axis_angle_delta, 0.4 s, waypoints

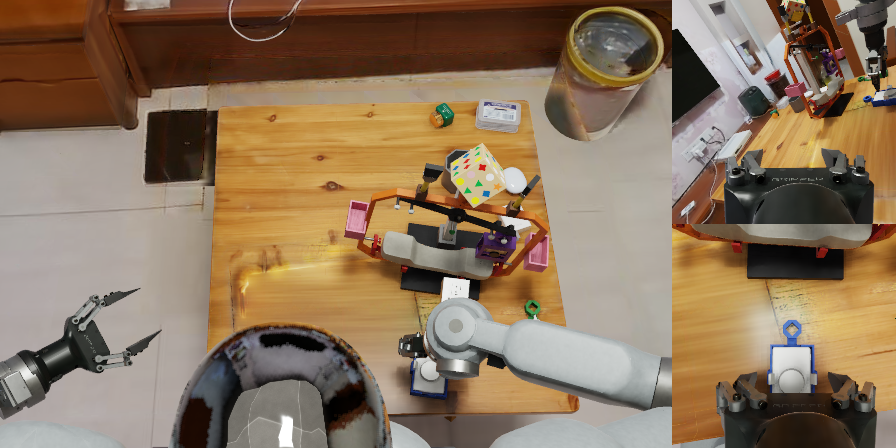R 288 -202 69, 16 -2 -99, -14 -99 -1, 84. L 307 261 245, 60 -73 -31, -76 -43 -48, 72. Camera -64 -32 1318, 44 0 -90, 0 -100 0

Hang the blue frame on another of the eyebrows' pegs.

right position: 0.5 0.0 -1.5; rotation: -0.25 -0.79 0.56 0.7
left position: 0.0 0.0 -0.1; rotation: -0.88 -0.46 0.09 0.3; gripper: 7.3
